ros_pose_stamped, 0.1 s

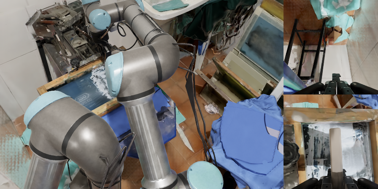R 716 -234 101, -26 0 -96, -96 -1 26, 19. L 457 44 -11, 78 9 -62, -11 99 0, 1. Camera -163 77 1081, 51 -29 -81, -50 -87 0
right_pose: {position: {x: 0.7163, y: -0.2344, z: 0.1013}, orientation: {x: 0.706, y: -0.696, z: -0.093, w: 0.095}}
right_gripper: {position: 0.0192}
left_pose: {position: {x: 0.4568, y: 0.0444, z: -0.0112}, orientation: {x: -0.047, y: 0.898, z: 0.025, w: 0.437}}
left_gripper: {position: 0.0006}

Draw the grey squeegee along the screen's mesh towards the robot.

right_pose: {position: {x: 0.7130, y: -0.2358, z: 0.1073}, orientation: {x: 0.705, y: -0.697, z: -0.092, w: 0.094}}
right_gripper: {position: 0.0000}
left_pose: {position: {x: 0.4720, y: 0.0453, z: -0.0154}, orientation: {x: -0.048, y: 0.898, z: 0.023, w: 0.437}}
left_gripper: {position: 0.0003}
